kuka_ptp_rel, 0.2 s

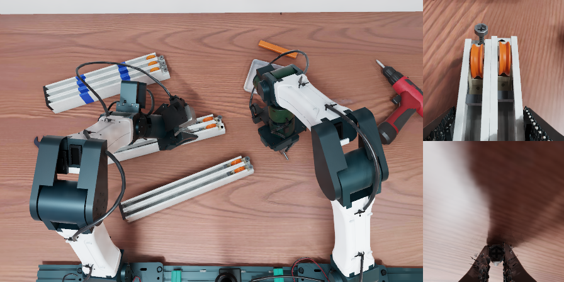R joints 21 127 91 -72 2 -9, 319 -141 16, -28 -14 -95, 49 -87 -1, 11. L joints -6 111 56 -12 48 59, 367 99 44, 20 -74 -64, -96 -26 0, 42. Camera 21 10 900, 34 4 -94, 1 -100 -4

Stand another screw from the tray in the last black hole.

R: PTP_REL {A1 -0.06, A2 -3.28, A3 2.25, A4 -2.46, A5 -0.50, A6 -1.01}
R: GRIP(0.0)
L: GRIP(0.0)
